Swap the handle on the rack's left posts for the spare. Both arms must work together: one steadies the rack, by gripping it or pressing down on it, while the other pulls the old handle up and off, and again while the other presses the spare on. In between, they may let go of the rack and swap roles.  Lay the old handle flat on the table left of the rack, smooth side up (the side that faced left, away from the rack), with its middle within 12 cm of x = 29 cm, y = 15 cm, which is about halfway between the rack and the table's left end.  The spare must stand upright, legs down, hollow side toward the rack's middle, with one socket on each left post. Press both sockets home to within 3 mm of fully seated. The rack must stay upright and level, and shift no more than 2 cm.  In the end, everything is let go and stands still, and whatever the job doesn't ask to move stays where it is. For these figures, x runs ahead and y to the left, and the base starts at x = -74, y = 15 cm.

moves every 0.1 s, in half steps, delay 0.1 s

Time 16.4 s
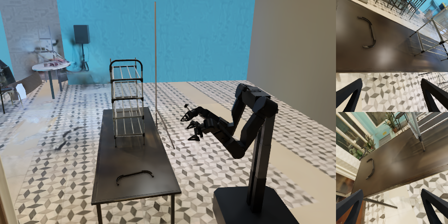C521 R528705752414537466490553584089e636730766 L533688645419552528495446584089e624721639

R493374481455502513495 L480336527535504509500
R493376479455500513495e438478470 L480338521532504506500e412388410
R494374477455500513500e437474479 L480342521532504506500e416384436
R495378480461500511500 L476348522532502504495
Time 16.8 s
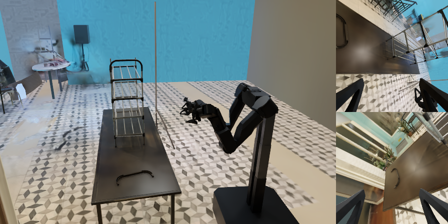C521 R526681748412519456488580559083e622725755 L529653652420538546498421561085e602700628

R498370474459498513500 L474356526534502500495
R498368468455496515494e431458461 L474356530536504501495e431388513
R498372476455498513494e434456471 L475354540538506501500
R499380484463500509494 L475354536536504501500
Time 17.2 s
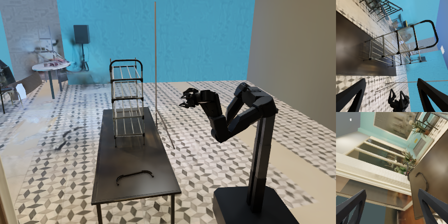C521 R524658743412501453484593532078e609718748 L525623656420524555499408539078e588678626

R500370474459498513500 L475352536538506501500
R500368466457496513500 L473354534538506499495e461384543
R500376474457496511500e441436462 L475356534538506497495e471382546
R501400486467498510500e455450491 L478386521526502498500
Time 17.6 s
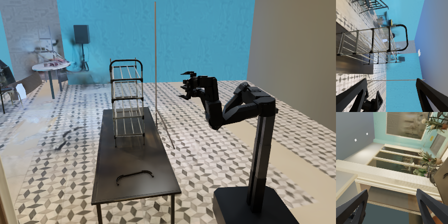C521 R523635738412483455479598504074e597707739 L520593663421508561500401513073e579656635

R503430492483500507500 L484414523522504498500
R504460494490500503500 L487466517512504497500
R504478494 L491496509504504496500
R504496494e500502504 L494504504
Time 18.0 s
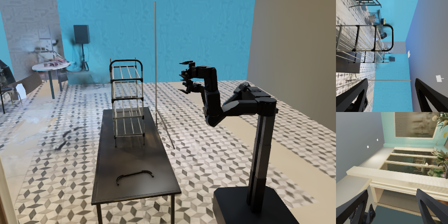C521 R522623737413475458476597492074e590699737 L518579665422501562500400501072e576643642

R502498496e500504506 L496502502
R504496496
R504498500
R504498502
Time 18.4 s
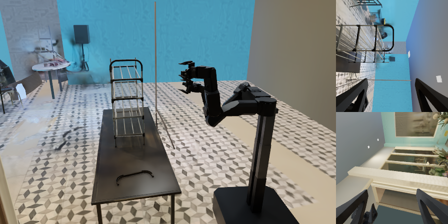C521 R522623736413475458476597491074e590699737 L518579665422501562499400501072e576643642

hold
hold
hold
hold
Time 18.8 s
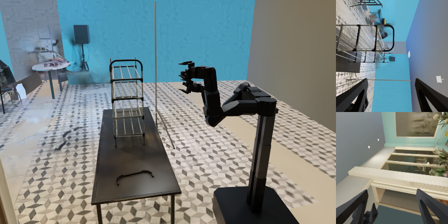C521 R523622736413474458476597491074e590699737 L518579665422502562498400501072e576643642

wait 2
B504498498
B509495497
B513493496
B516491496
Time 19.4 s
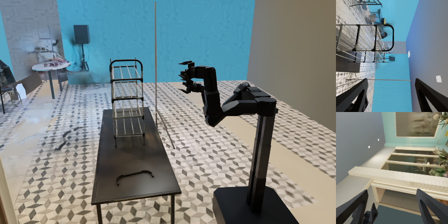C521 R522622736413474458476597491074e590699738 L517579666422501563499400500072e576643643

B518490495
B518490495
B518490495
B518490495
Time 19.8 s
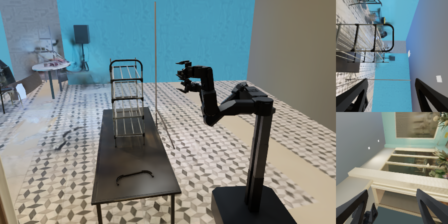C521 R518622740413474459476597491074e586699740 L513579669423501563499400500072e571643645

B518490496
B518490496
B518490495
B518490495
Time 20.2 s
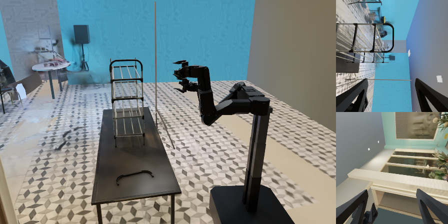C521 R514622743412474459476597491074e582699743 L508579672423501564499400500072e567643648

B518490495
B518490495
B518490495
B518490496
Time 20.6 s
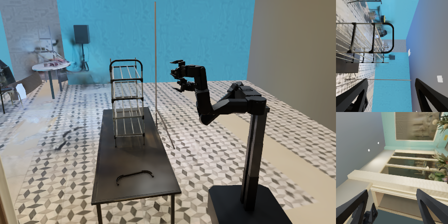C521 R510622747412474460476597491074e577699746 L503579676424501565499400500072e561643652

B519490496
B519490496
B519490495
B518490495
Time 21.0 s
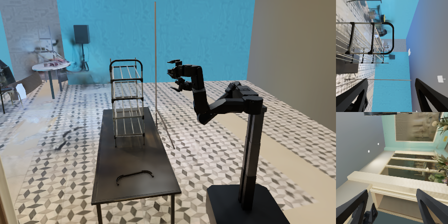C521 R506622750412474461476597492074e573699749 L498579680424501566499400500072e556643655

B518490495
B518489495
B518490495
B518489495
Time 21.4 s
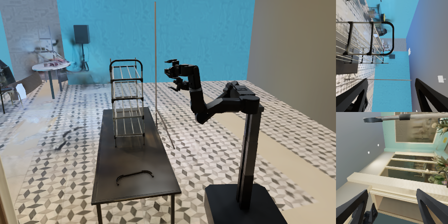C521 R502622754411474462475597492074e569699752 L494579684425501566499400500072e551643658

B518490495
B518490495
B518490496
B518490496
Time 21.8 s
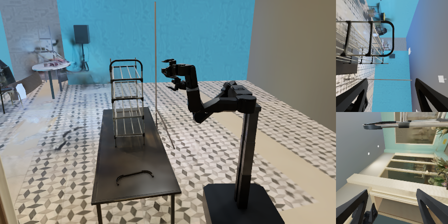C521 R498622758411474463475597492074e565699756 L489579688426501567499400500072e546643661

B518490495
B519490495
B519490495
B519490495
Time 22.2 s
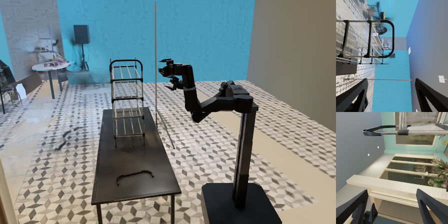C521 R494622762411474463475597492074e561699759 L484579692426501568499400500072e541643665

B518490496
B518490496
B518490495
B518490495
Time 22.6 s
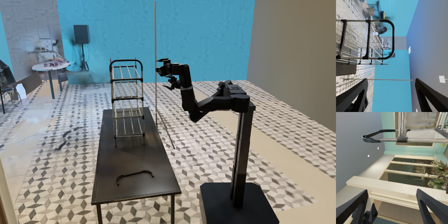C521 R490622766410474464475597493074e557699762 L480579695427501568499400501072e536643668

B518489495
B518489495
B518490496
B519490495
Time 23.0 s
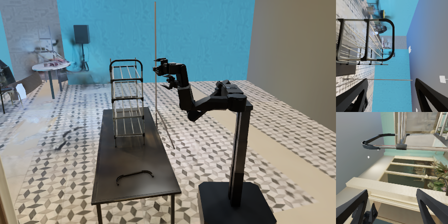C521 R486622770410474465475597493074e553699765 L475579700428501569499400501072e532643671

B519490495
B519490495
B518490495
B518490496
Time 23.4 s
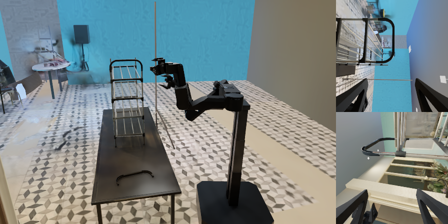C521 R482622774410474466475597493074e549699769 L470579704428501570499400501072e527643675

B518490496
B518490495
B518490495
B518490495
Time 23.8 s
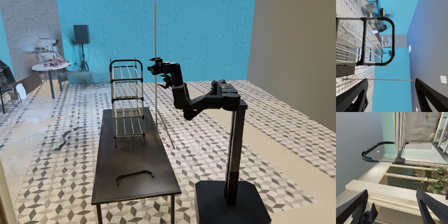C521 R478622777409474467475597493074e545699772 L466579707429501570499400501072e522643678

B518490495
B518490495
B519490496
B519490496
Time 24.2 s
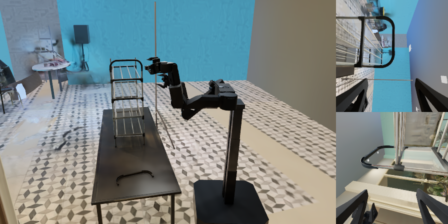C521 R474622781409474468475597493074e541699775 L462579712430501571499400501072e517643682

B519490495
B518490495
B518490495
B518490495
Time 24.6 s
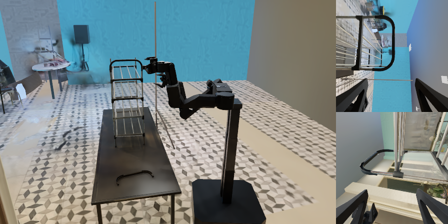C521 R470622785409474468475597494074e537699779 L457579716430501572499400501072e512643686

B518490496
B519490496
B519490495
B519490495
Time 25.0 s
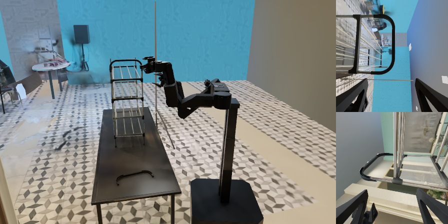C521 R466622789408474469475597494074e534699782 L453579720431501572499400501072e508643689

B518490495
B518490495
B518490496
B518490496
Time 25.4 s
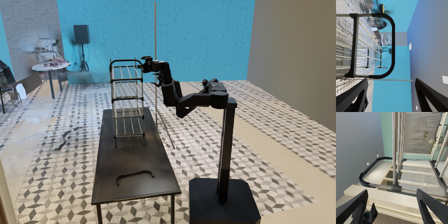C521 R463622794408474470475597494074e530699786 L448579724432501573499400501072e503643693

B518490495
B518490495
B519490495
B519490495
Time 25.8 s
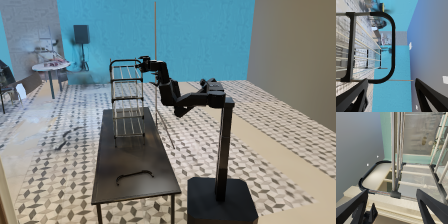C521 R459622798408474471475597494074e526699789 L444579728432501573499400501072e499643697

B519490495
B518489496
B518489496
B518490495
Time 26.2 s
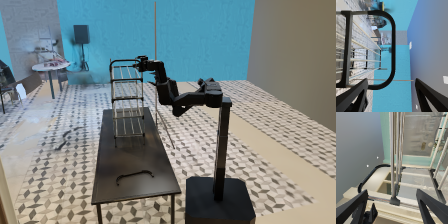C521 R456622801408474472475597495074e523699792 L440579732433501574499400501072e495643700

B518490495
B519490495
B519490495
B514492497
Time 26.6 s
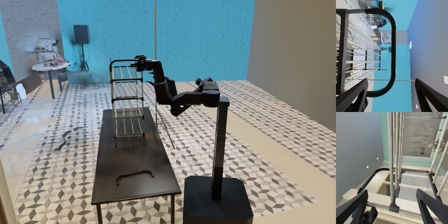C521 R452622806407474473475597495074e519699796 L436579737434501575499400501072e490643704

B510494498
B505497499
hold
hold
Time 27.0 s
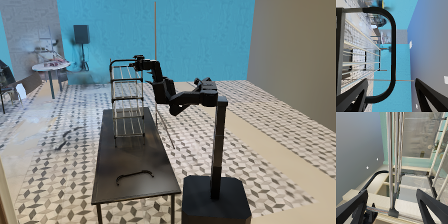C521 R450622808407474473475597495074e517699798 L433579740434501575499400501072e487643707

hold
R459490488502500502475 L462498540500498500479
R415478476502500502475 L423496580502496502479
R398482464497494494476 L423504614503506494478
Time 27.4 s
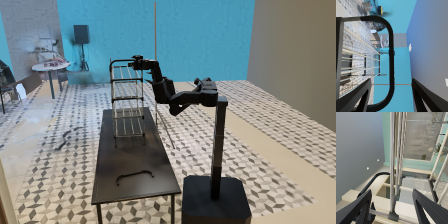C521 R446621809407473475473596498055e516698798 L427577741430499571502400501055e487642710

R410478461498492496490e469460515 L434510607501508492490
R433484474498496498492e479474534 L448506563501502494491
R445498489506500495500 L462508544501504494500e502480502
R470492497 L483506528e499490492
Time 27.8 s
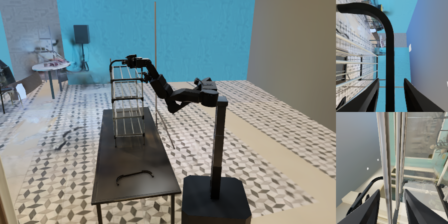C521 R431618803407473473474596494036e512693799 L415577758431499573500400499036e489637722

R487490493 L491510507
R498490496 L495502490
R498492496 L495500488
R498492496 L495500488
R498492496 L495500488
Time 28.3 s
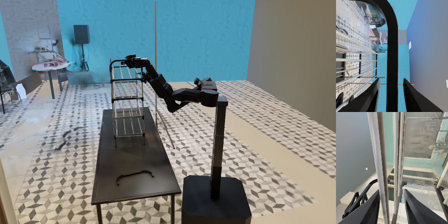C521 R428618803407474473475597495036e511691800 L414578762434500575499400499035e489636722

R500492498 L497500492
R500494500 L497500492
hold
hold
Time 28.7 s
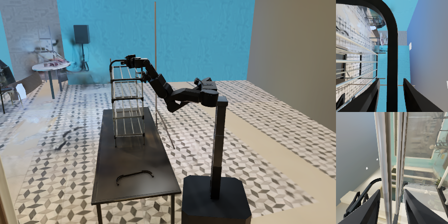C521 R428617802407474472474597495036e510691800 L414578761433501574499400500035e489636722

hold
hold
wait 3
R500502500500500500464 L500500500500500500465
R500502500500500500464 L500500500500500500465
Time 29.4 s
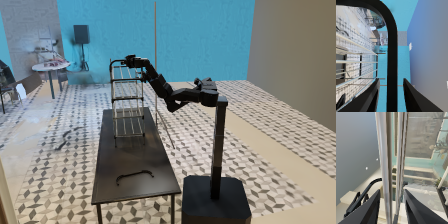C521 R428617802407474472474597495028e510691800 L414578761432501574499400500028e489636722

R500502500500500500479 L500500500500500500480
R498508500500500498494 L500504502500500500488
R498508500500500498494 L500506502500500500488
R500504500500500498494 L500504502500500500488
L500504502
hold
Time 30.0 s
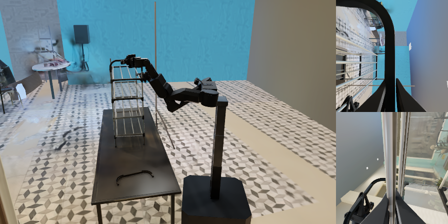C521 R428616802408473472474596495006e510690800 L414578761432500573500400500013e489635722

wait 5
L502494502
L502486500
L500478500
L500470502
L502456502e502454478
L504448500e503448474
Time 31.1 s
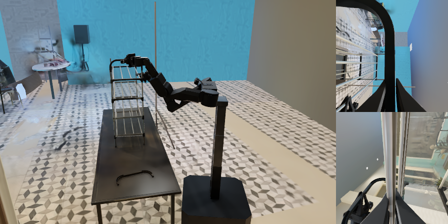C521 R428616802408474472474596495006e510690801 L413577761432502573498400501013e489633722

L502452498
L500454504
L498474500
L498490496
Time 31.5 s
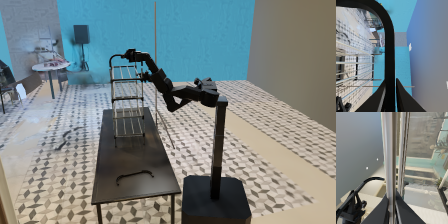C521 R428616802408474472474596495006e510690801 L414566762431501573500400501013e490624718

L495502492
L495502494
L496500496
L495500494
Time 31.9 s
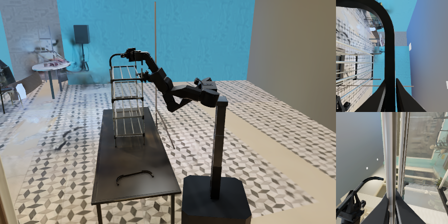C521 R428616802408474472474596495006e510690801 L414566761432501573500400501013e490623718

hold
L502496500
L504496502
L502496502
L502496500
hold
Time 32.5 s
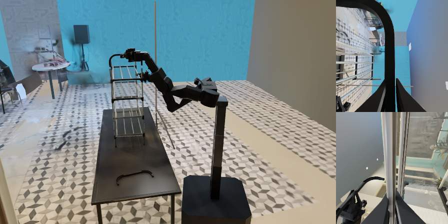C521 R428616802408474472474596495006e510690801 L413566761432501573499400500013e490623718

hold
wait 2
R500502500500500500514 L514500475
R500502500500500500506 L525498449
R502502500500500500527 L540488396500496504490
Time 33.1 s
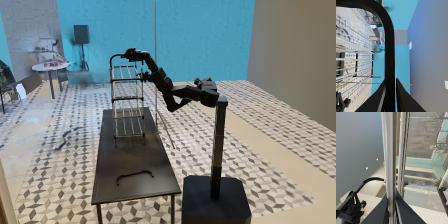C521 R428616802407474473474597496010e510690801 L416565759434502575498400500013e490623715

R504496502500500502521e504506536 L551496364498494504490
R543506512500500502529e517528549 L544536359488490505490
R582522532504502502518 L542570377480492504490
R612534531509504505510 L526616417472494501490
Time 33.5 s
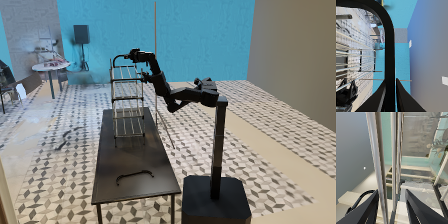C521 R432620803407477472478597496044e513694807 L427567736435503576498400503013e488628700

R619548521516502502500 L516640442468494501490
R595578503532506495500e570566580 L513652465466498499490
R567598483543508490500e575558585 L514652475464500498490e526592411
R548612461551500485505 L514650477464500498490e533580410
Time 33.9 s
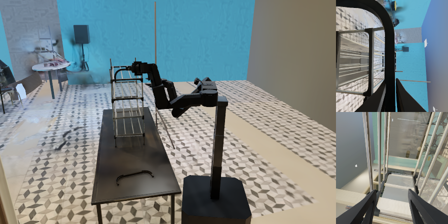C521 R449636806405487472483598511048e525707818 L430593725436520574495403522013e490646681

R542616458549500483505 L515650470462498500490
R540616458548498481500 L516654476462502498490
R540616456548494479500 L516656482461504496490
R536612458548490479500 L516654480461504496490
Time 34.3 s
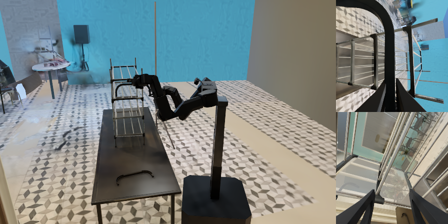C521 R457662799404512473498590544052e538713833 L432621719436539567494411545013e498660665

R536612458548488477500 L518654476461504496490e554550432
R535614462546488477500e519488546 L518656476461502496490e556542434
R534614458544484478500e511488535 L520656474461502494490
R532624457542482474500 L518656478461504494490
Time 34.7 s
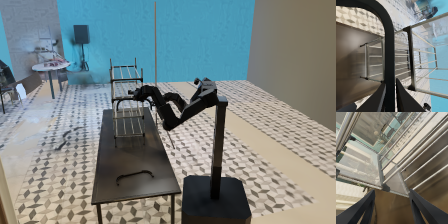C521 R463685792410536475508569572052e544711844 L434650713439556556493425566013e507669653

R529630463545482471500 L518658482461506494490
R525632471545482471500 L520658476461504494490
R523628468544480474500 L522658474463504494490
R519624470542478478500e481492494 L522658476463504492490
